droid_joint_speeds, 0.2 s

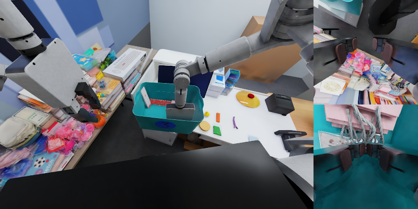R joints 16 93 -38 -83 117 64 85, 332 -212 16, -8 -13 -99, -26 -96 15, 17. L joints -22 78 -31 -97 -120 120 -9, 331 234 345, 0 1 -100, -100 5 0, 60. Torso joints 268. Base. Head -9 54. Camera 62 -10 745, 57 -8 -81, -14 -99 0

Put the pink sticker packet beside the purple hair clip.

[-0.01, 0.01, 0.01, 0.00, 0.00, 0.00, 0.00, 0.83, 0.00, 0.00, 0.00, 0.00, 0.00, 0.00, 0.00, 0.41, 0.000, 0.000, 0.000, 0.00, 0.00, 0.00]
